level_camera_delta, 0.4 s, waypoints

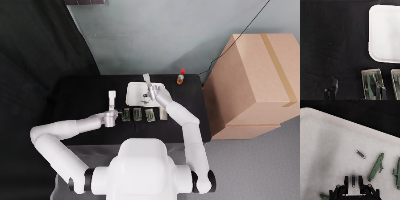R 3 1161 623, -13 90 41, 95 0 30, 21. L -224 1092 467, -4 81 58, 100 0 7, 70. Camera 1184, 1 90 45, 100 -1 0

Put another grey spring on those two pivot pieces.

R500507500500500499493 L500500500500500500501
